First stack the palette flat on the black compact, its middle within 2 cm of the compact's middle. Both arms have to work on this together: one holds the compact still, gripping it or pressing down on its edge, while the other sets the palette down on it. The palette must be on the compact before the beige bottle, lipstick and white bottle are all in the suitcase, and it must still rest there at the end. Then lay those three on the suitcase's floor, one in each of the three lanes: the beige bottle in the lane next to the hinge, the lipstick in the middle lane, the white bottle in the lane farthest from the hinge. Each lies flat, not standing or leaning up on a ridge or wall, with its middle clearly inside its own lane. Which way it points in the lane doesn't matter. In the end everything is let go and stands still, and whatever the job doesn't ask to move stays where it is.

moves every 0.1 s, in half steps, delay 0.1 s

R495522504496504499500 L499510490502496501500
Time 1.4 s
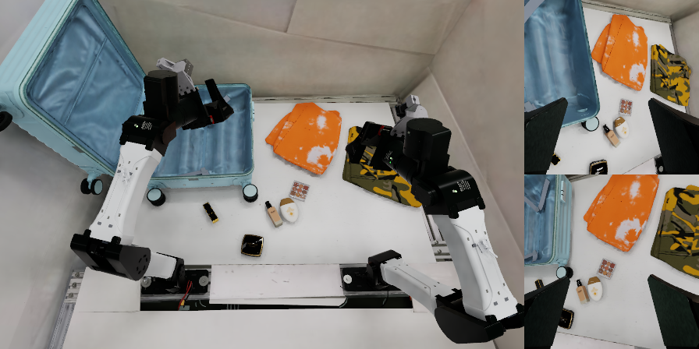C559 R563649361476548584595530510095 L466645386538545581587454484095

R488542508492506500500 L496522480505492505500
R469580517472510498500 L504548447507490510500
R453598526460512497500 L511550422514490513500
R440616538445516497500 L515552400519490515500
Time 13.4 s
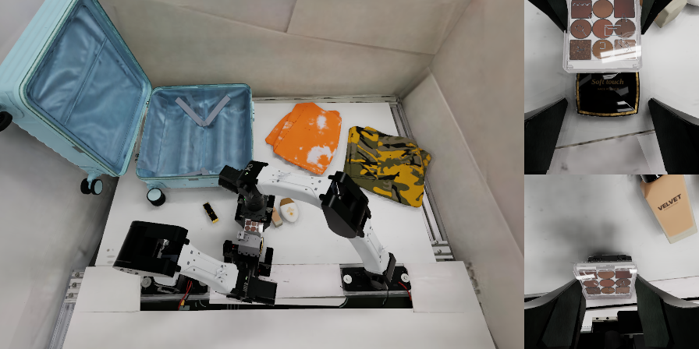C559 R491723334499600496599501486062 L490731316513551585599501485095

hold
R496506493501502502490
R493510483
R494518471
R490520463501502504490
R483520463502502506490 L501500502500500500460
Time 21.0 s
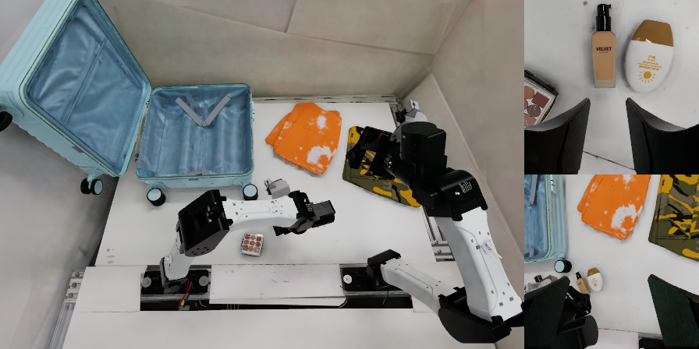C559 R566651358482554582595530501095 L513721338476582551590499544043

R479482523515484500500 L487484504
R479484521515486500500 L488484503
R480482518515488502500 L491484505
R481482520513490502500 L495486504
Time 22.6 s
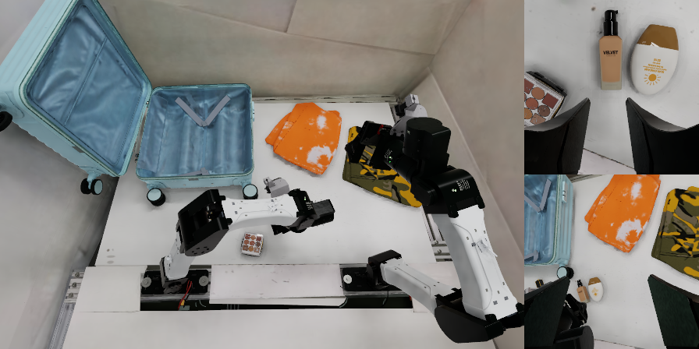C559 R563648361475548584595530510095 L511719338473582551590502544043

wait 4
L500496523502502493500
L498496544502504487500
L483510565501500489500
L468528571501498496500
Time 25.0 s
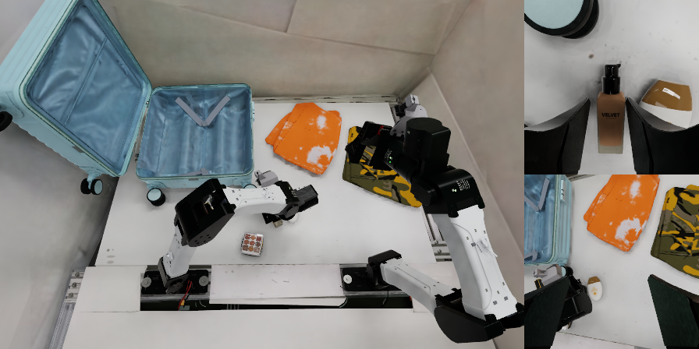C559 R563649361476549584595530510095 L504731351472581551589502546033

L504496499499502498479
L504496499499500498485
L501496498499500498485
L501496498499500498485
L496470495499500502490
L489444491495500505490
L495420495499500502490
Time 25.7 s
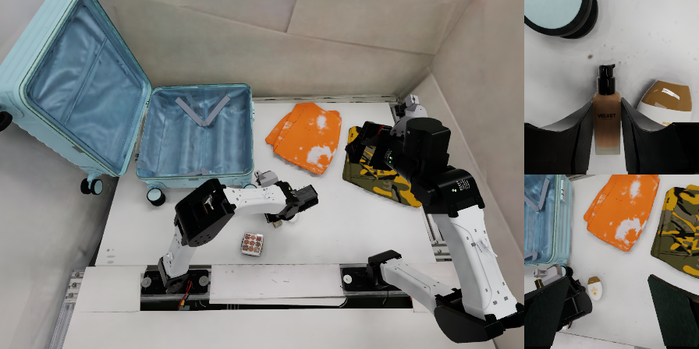C559 R563649361476549584595530510095 L504731351471581550589504546028

L507400504501500496490
L512414505504500493490
L507432502502500493490
L499456496
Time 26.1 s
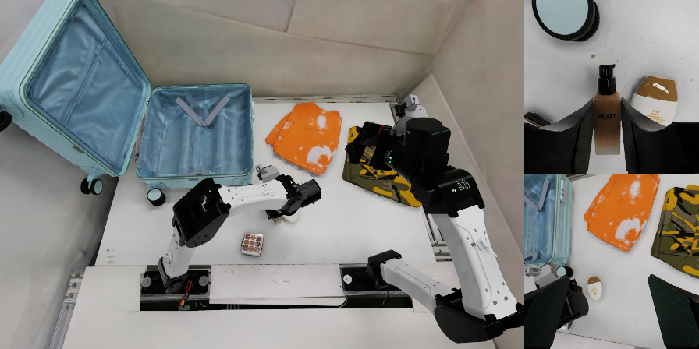C559 R563649361476549584595530510095 L505722351472581551589502546028

L497468497
L501468498
L504468499
L504470501
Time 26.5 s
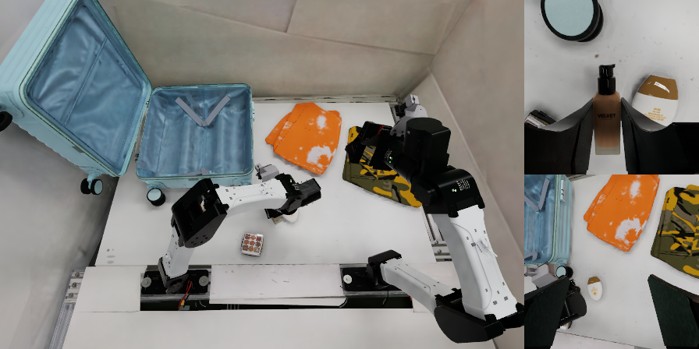C559 R563649361476549584595530510095 L504721351470581550589504546028

L504476501502500493490
L504486501
hold
L501506498
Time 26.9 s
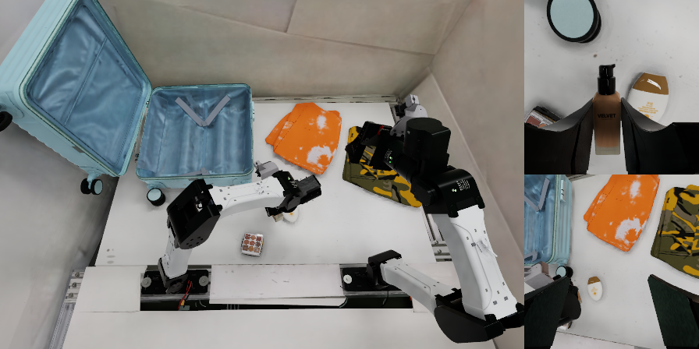C559 R563649361476549584595530510095 L505717351473581551589501546028

L502508499
L500508500
L500508500
L500508500
L500508500
L500508500
L500506500
L500506500
L481486491496502507490
L463464481492502515490
L445422482488506518490
L434382486487508518490
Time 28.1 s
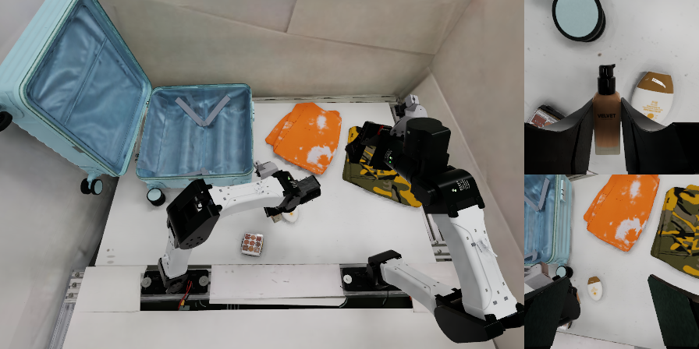C559 R563649361476549584595530510095 L502716349470582549589507544028

L419352507487512514490
L398340521487514514490
L376356540487514518490
L367378552486516523490
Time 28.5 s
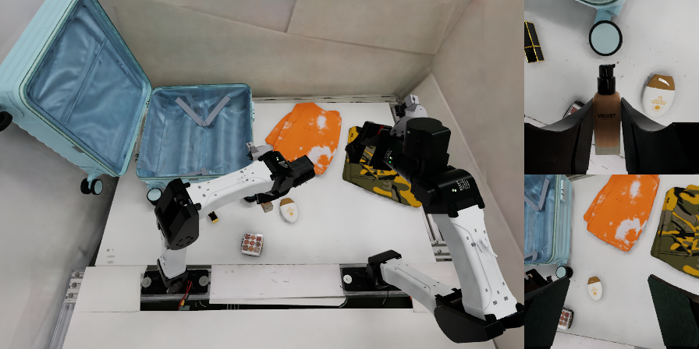C559 R563649361476549584595530510095 L492695355470583547591510541028

L366408571484518525490
L368426585486522525490
L373444603490522524490
L381456615494524524490
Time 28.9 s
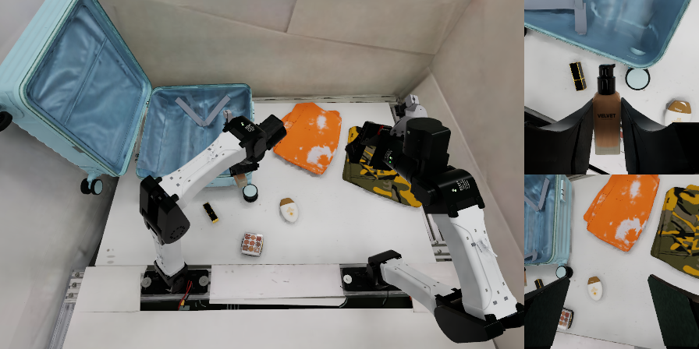C559 R563649361476549584595530510095 L472682369463582544591521537028

L391478627498524523490
L399498641503526524490
L399524647508524527490
L398534652512524528490
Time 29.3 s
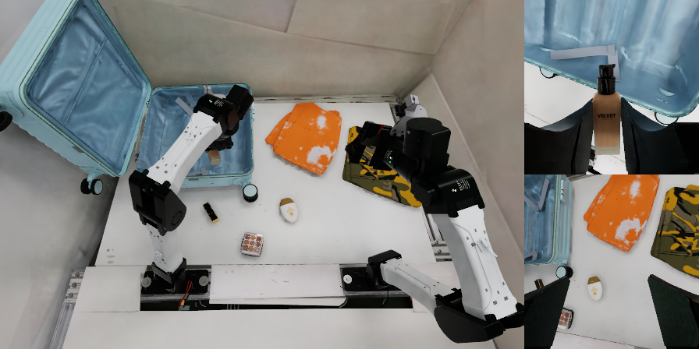C559 R563649361476549584595530510095 L453681386458579544590531529028

L395548642516522529490
L390566631519522530490
L390590610518520532490
L391600598518518532490
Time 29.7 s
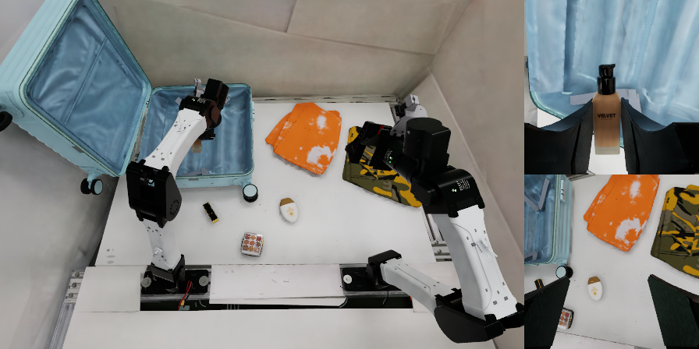C559 R563649361476549584595530510095 L436693401454574549589541521028

L395604578518516526490
L396606567517512522490
L412596554515508516490
L426586548513504511490
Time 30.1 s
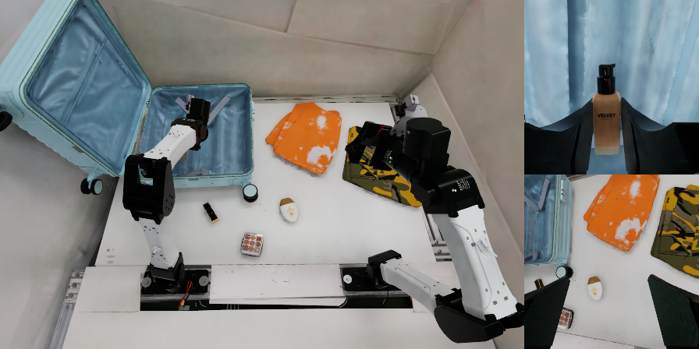C559 R563649361476549584595530510095 L419712405448570550584552515028

L450562543516504504490
L465544539515504502490
L476530532515504500490
L481524528515502500490
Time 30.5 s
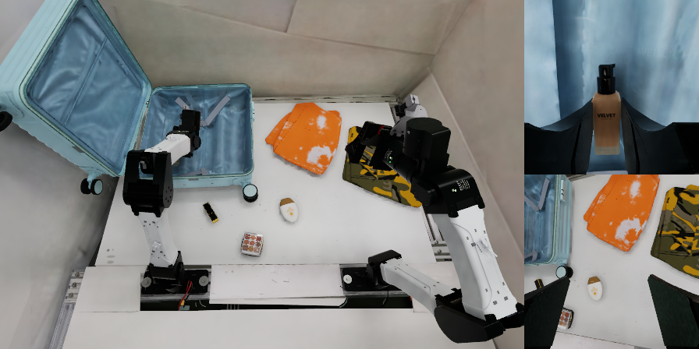C559 R563649361476549584595530510095 L413721407447568551583554514028

L485522521510502499490
L487522518508500500490
L490516515508500500490
L494512514508500498490
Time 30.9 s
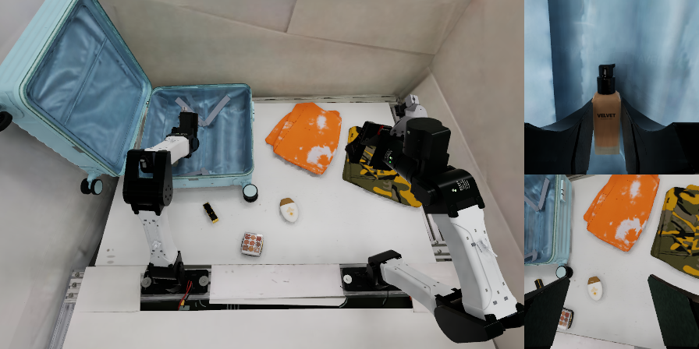C559 R563649361476549584595530510095 L411724408447567552583554514028

L495510512508500498490
L496508514508498498490
L493506512508498500490
L493506512508498500490
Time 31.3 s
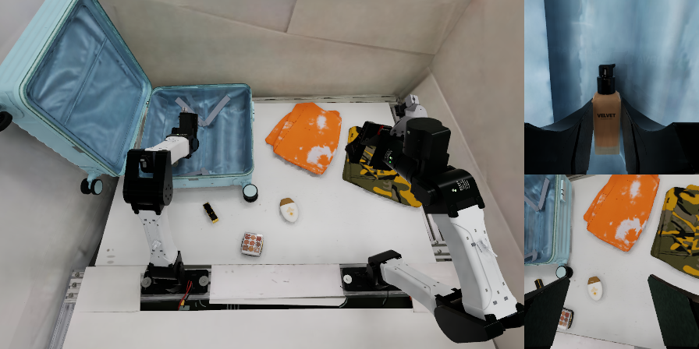C559 R563649361476549584595530510095 L411724408448567552583554514028

L495506512508498500490
L496504507506498498490
L500502506504500499522
L501500504502500499522
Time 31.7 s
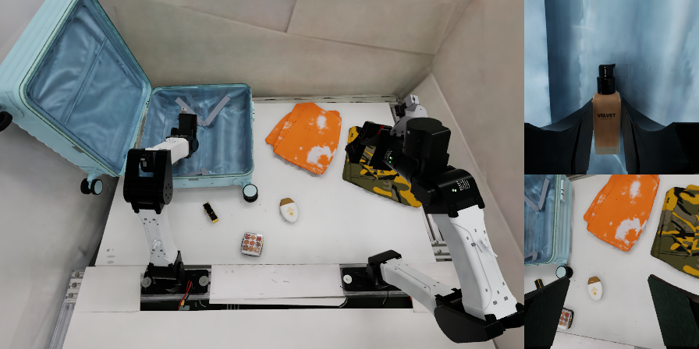C559 R563649361476549584595530510095 L410725409448566554583553516030

L501500502502500499519
L503502497
L503504495
L503506495
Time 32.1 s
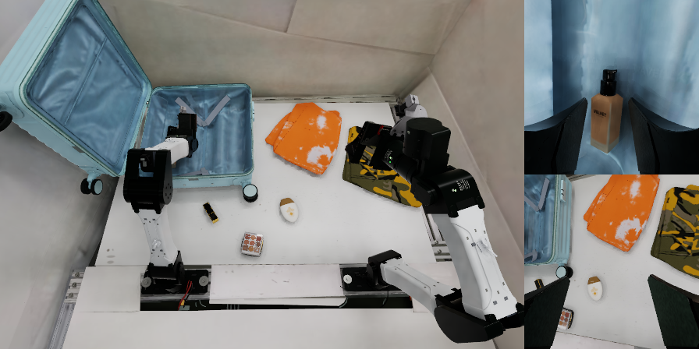C559 R563649361476549584595530510095 L410724410447565555583553517049

L503504495
L503504495
L503504495
L503504495
L503504495
L503504495
L503504495
L503504495
L503504495
L503504495
L503504495
L503502495
L501502496
L501502496
L513490480491498498500
L526476466485496500500
L549438455488496493500
L576398453492498488500
L594360450507494475500
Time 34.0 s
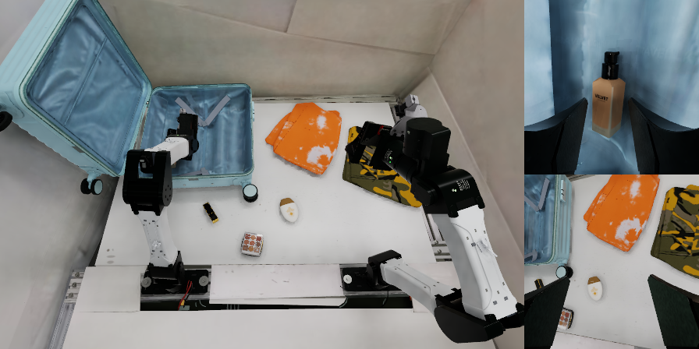C559 R563649361476549584595530510095 L414723403447571547584553515049

L597332445522488467500
L581326425531478462500
L569332407533474462500
L564358390531470464500
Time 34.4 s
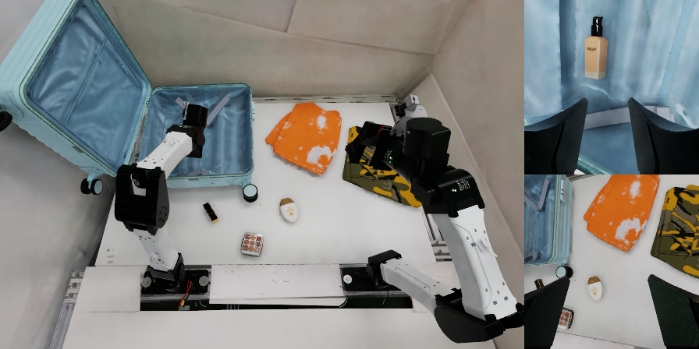C559 R563649361476549584595530510095 L428701391457575551590536523049

L565382379527470465500
L569422370526468468500
L567456362523466473500
L566508367522464475500
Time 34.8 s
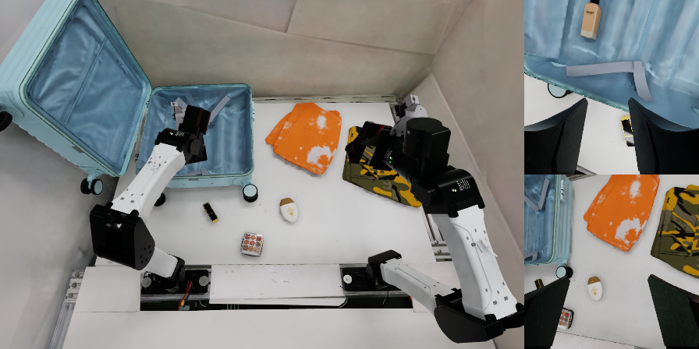C559 R563649361476549584595530510095 L441687371466576556592515536049

L561538379524462481500
L553576402523460485500
L549594426525460487500
L535602455524464491500
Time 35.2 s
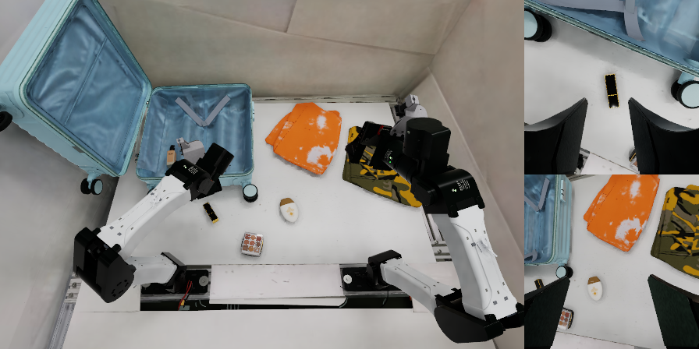C559 R563649361476549584595530510095 L452701350467578553589506546049

L525602478525468493500
L509576508524474497500
L500560523523480500500
L502524535523488502500
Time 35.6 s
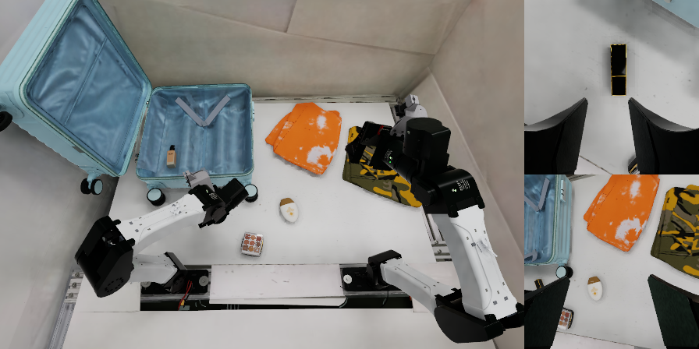C559 R563649361476549584595530510095 L453719341461578548583507556049

L505498538523494500500
L507482540521498502500
L504480534518500503500
L501480531516500506500
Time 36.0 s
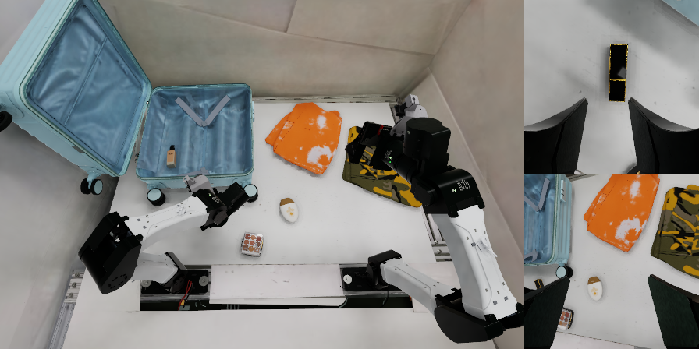C559 R563649361476549584595530510095 L453721342461577550581503558049

L500480529514500506500
L499482525512500507500
L500484521510500505500
L502486516507500502500
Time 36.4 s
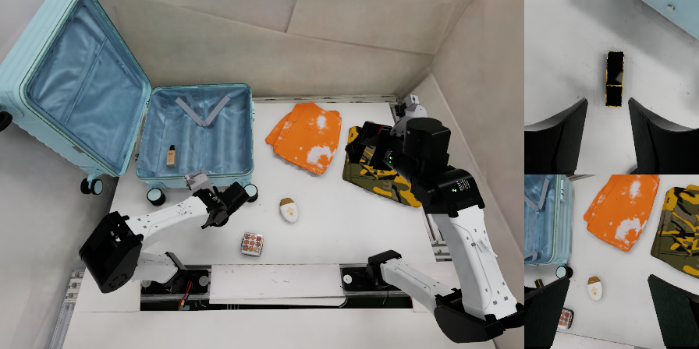C559 R563649361476549584595530510095 L453720344459574553581503559049

L505488511
L504492507
L502498501
hold
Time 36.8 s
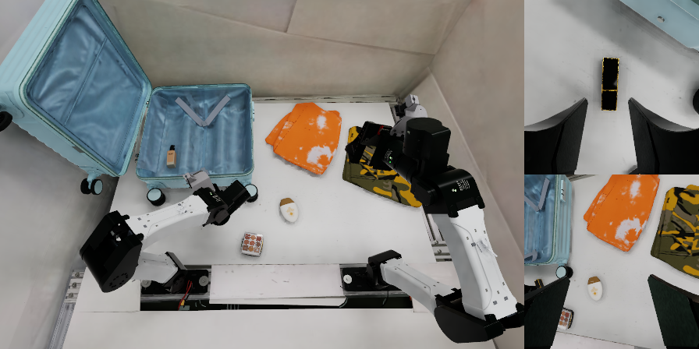C559 R563649361476549584595530510095 L453718346459573555581501559049

hold
L504524513501506498500
L507546531505512495500
L498566528503512497500
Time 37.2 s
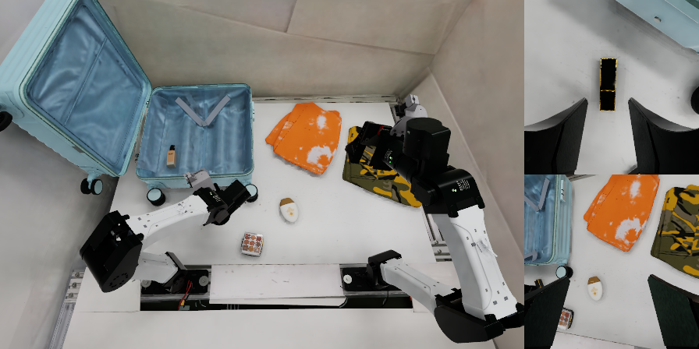C559 R563649361476549584595530510095 L455719348461572558582499557049

L482578516496510501500
L485564506494508500500
L492548502495506497500
L499532498496504495500
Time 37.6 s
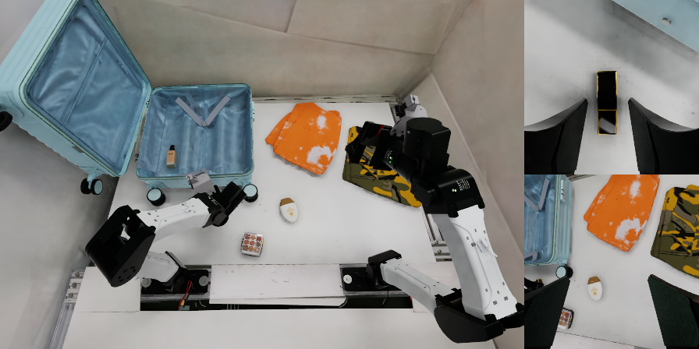C559 R563649361476549584595530510095 L451728351460571558584502555049

L502524493496504495500
L501520489495502495500
L499520488493502496500
L498520484493500496460
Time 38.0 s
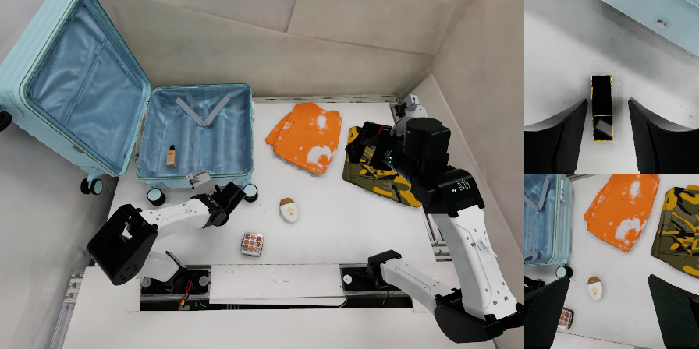C559 R563649361476549584595530510095 L452728352462570560584501554049

L498520484493500496460
L496518487493500498471
L497516488493500498487
L499516488493500498487
